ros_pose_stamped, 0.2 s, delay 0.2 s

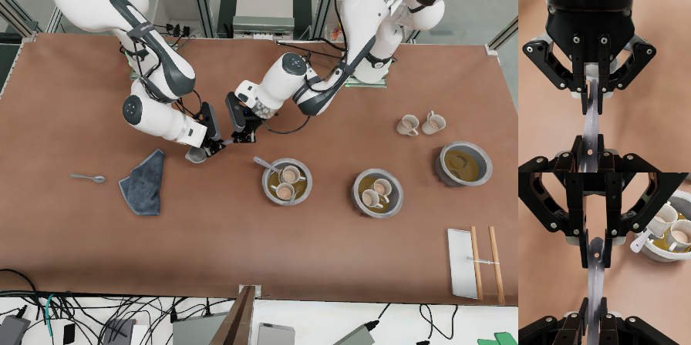R 489 -121 195, -15 49 -86, 95 32 1, 16. L 472 -66 216, 17 -49 -85, -95 -33 0, 20. Camera 881 24 1037, -32 -1 -95, -3 100 0
right_pose: {position: {x: 0.4892, y: -0.1207, z: 0.1953}, orientation: {x: -0.562, y: -0.783, z: -0.161, w: 0.214}}
right_gripper: {position: 0.0162}
left_pose: {position: {x: 0.4720, y: -0.0662, z: 0.2161}, orientation: {x: 0.784, y: -0.559, z: 0.220, w: 0.158}}
left_gripper: {position: 0.0204}

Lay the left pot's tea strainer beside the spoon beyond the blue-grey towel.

right_pose: {position: {x: 0.4900, y: -0.1150, z: 0.1919}, orientation: {x: -0.558, y: -0.784, z: -0.158, w: 0.223}}
right_gripper: {position: 0.0000}
left_pose: {position: {x: 0.4751, y: -0.0644, z: 0.2180}, orientation: {x: 0.784, y: -0.557, z: 0.225, w: 0.158}}
left_gripper: {position: 0.0000}
